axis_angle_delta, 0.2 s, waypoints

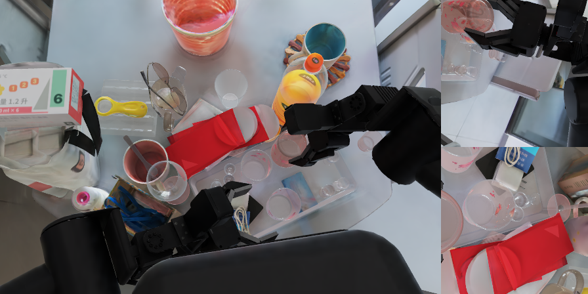R 324 -152 135, -2 49 -87, 100 4 -1, 61. L 194 -54 234, 19 -85 -48, -93 -31 18, 84. Camera 159 20 898, 23 -3 -97, -14 -99 0

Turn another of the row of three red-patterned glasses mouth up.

right position: 0.2 0.0 1.7; rotation: 0.74 -0.01 -0.68 0.8; gripper: 4.8
left position: 0.1 0.4 -0.2; rotation: -0.85 0.29 0.43 2.3; gripper: 8.6
